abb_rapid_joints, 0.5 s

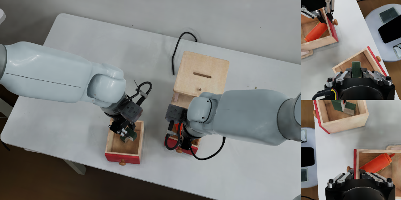R joints 46 77 -120 95 85 -25 -15, 418 -65 83, -1 13 -99, 100 -7 -2, 14. L joints -48 -63 113 -102 -48 20 35, 398 97 129, -6 -16 -99, -93 37 0, 22. Camera 109 -39 1094, 39 10 -91, 24 -97 0
T_ROB_R: MoveAbsJ [45.8,77.2,-120.1,95.1,85.0,-24.6,-14.8], vmax, fine, tool0;
T_ROB_R: g_MoveTo 13.8;
T_ROB_L: MoveAbsJ [-48.2,-63.2,112.7,-101.6,-48.4,19.8,35.5], vmax, fine, tool0;
T_ROB_L: g_MoveTo 22.0;

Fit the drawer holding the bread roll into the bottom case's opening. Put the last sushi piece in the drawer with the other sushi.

T_ROB_R: MoveAbsJ [45.8,76.2,-120.1,93.5,81.2,-24.3,-17.7], vmax, fine, tool0;
T_ROB_R: g_MoveTo 9.2;
T_ROB_L: g_MoveTo 0.0;
